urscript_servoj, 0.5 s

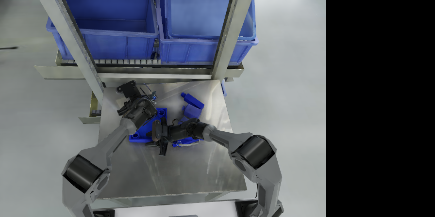R joints 36 117 -66 -92 -38 58, 307 88 32, 8 81 -58, -100 9 0, 28. L joints -35 110 -87 41 57 -78, 441 139 120, 59 26 -77, -42 91 -1, 30. Camera -7 32 849, 49 -1 -87, -6 -100 -2
servoj([0.6345, 2.0408, -1.1527, -1.5997, -0.6718, 1.0044]) # right
rq_move(172) # right
servoj([-0.6030, 1.9176, -1.5218, 0.7241, 0.9881, -1.3604]) # left
rq_move(164) # left

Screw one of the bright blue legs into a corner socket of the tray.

servoj([0.6366, 2.0463, -1.1527, -1.5994, -0.6724, 1.0034]) # right
rq_move(186) # right
servoj([-0.6027, 1.9310, -1.5227, 0.7174, 0.9927, -1.3568]) # left
rq_move(255) # left
